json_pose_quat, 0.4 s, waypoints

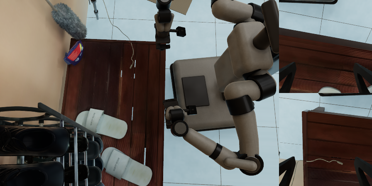R 354 -191 180, 0 -2 -100, 3 100 -2, 89. L 349 186 135, -2 -2 -100, -2 100 -2, 89. Base. Camera 518 361 1304, -2 -25 -97, -100 10 0
{"right": {"position": [0.354, -0.191, 0.180], "rotation": [0.000, -0.017, -1.000, 0.011], "gripper": 0.089}, "left": {"position": [0.349, 0.186, 0.135], "rotation": [0.010, 0.011, -1.000, 0.009], "gripper": 0.089}, "base": [0.000, 0.000, 0.000]}

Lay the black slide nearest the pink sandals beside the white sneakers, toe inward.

{"base": [0.010, -0.014, -0.024]}
